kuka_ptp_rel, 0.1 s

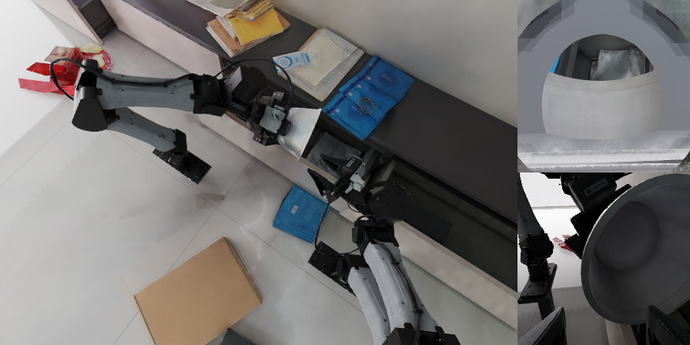R joints 29 53 14 38 -54 -1, 164 -86 368, 12 99 -1, 99 -12 0, 51. L joints -46 66 47 -18 12 42, 225 52 346, 41 -71 -58, -88 -15 -45, 98. Camera -103 -79 959, 26 18 -95, 57 -82 0

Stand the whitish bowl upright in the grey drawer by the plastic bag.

R: PTP_REL {A1 0.70, A2 0.30, A3 0.23, A4 0.10, A5 0.71, A6 0.01}
R: GRIP(50.4)
L: PTP_REL {A1 0.50, A2 0.39, A3 -0.19, A4 1.15, A5 0.64, A6 -0.29}
L: GRIP(94.9)
